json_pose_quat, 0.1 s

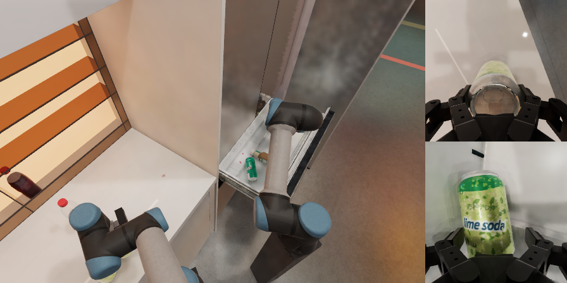R 742 -657 64, 27 -32 -91, -59 70 -42, 85. L 236 416 381, 0 0 -100, -99 -11 0, 62. Camera -126 198 1313, 55 -25 -79, -41 -91 0
{"right": {"position": [0.742, -0.657, 0.064], "rotation": [0.075, -0.335, 0.918, -0.200], "gripper": 0.085}, "left": {"position": [0.236, 0.416, 0.381], "rotation": [0.001, 0.746, -0.666, 0.001], "gripper": 0.062}}

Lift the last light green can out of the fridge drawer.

{"right": {"position": [0.737, -0.653, 0.068], "rotation": [0.077, -0.334, 0.918, -0.201]}, "left": {"position": [0.235, 0.416, 0.381], "gripper": 0.023}}
